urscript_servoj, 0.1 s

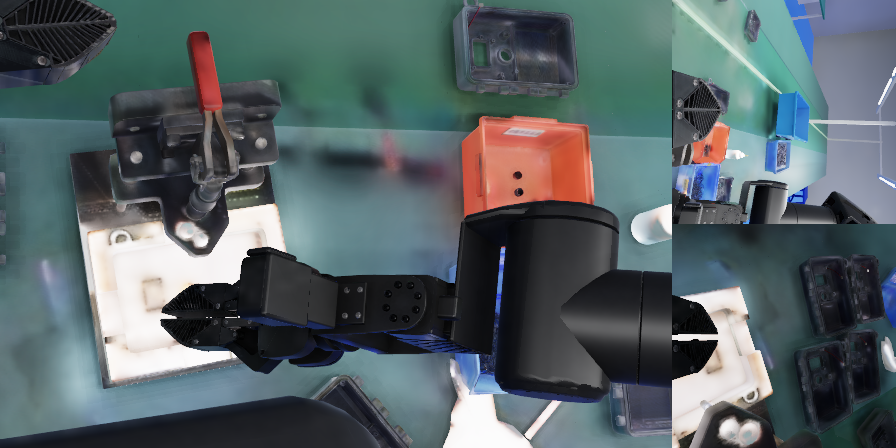R joints 99 -108 -46 -133 -43 15 4, 215 -99 82, 6 64 -76, 98 -16 -5, 6. L joints -7 40 -11 -143 41 46 -37, 347 -16 380, 22 -95 -21, -97 -23 0, 0. Camera 147 -3 866, 17 -29 -94, -6 -96 28
servoj([1.7245, -1.8825, -0.8101, -2.3170, -0.7459, 0.2628, 0.0623]) # right
rq_move(240) # right
servoj([-0.1210, 0.6921, -0.1921, -2.5022, 0.7092, 0.7948, -0.6499]) # left
rq_move(255) # left

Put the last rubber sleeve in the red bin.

servoj([1.7148, -1.8616, -0.8056, -2.3274, -0.7341, 0.2652, 0.0788]) # right
rq_move(255) # right
